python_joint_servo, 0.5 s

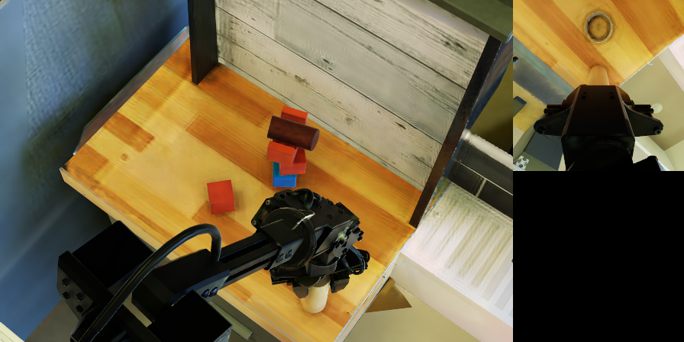R joints -4 14 30 2 42 -54, 288 -21 79, 2 0 -100, 75 -66 2, 29. Camera 26 -154 895, 35 29 -89, 64 -77 0
arm.servo_j([-0.069, 0.251, 0.530, 0.035, 0.740, -0.948])
arm.gripper.move(0.029)

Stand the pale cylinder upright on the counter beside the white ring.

arm.servo_j([-0.076, 0.265, 0.536, 0.041, 0.734, -0.956])
arm.gripper.move(0.022)
